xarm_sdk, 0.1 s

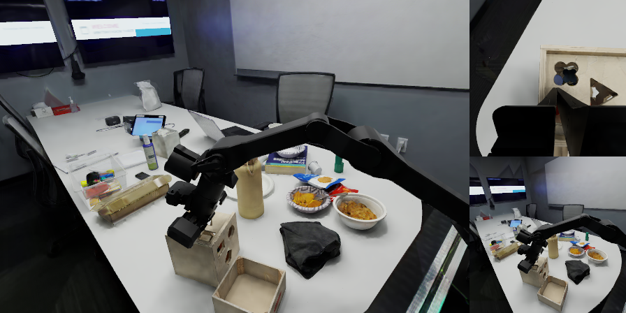R 507 317 155, 41 21 -89, 47 -88 1, 0. Camera 34 534 575, 71 -56 -42, -65 -75 -10
arm.set_servo_cartesian([506.8, 316.9, 154.6, 179.6, -27.6, 27.9])
arm.set_gripper_position(0)

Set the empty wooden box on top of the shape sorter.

arm.set_servo_cartesian([484.2, 297.7, 190.7, 179.7, -28.1, 27.9])
arm.set_gripper_position(257)
